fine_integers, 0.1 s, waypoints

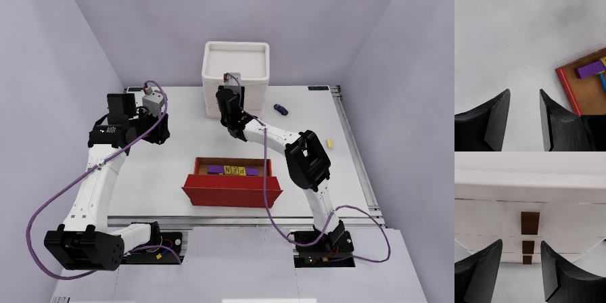R 534 14 196, 99 -8 -15, -8 -100 0, 45. L 322 254 243, 68 -33 -65, -43 -90 1, 35. Camera -117 27 853, 51 1 -86, 0 -100 -2
53364,1369,19637,23426,-907,20113,4491,32225,25364,24322,26286,-5925,12059,3470

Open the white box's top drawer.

54893,635,19678,23524,-825,19828,4369,32156,25430,24260,26399,-5904,11957,3428
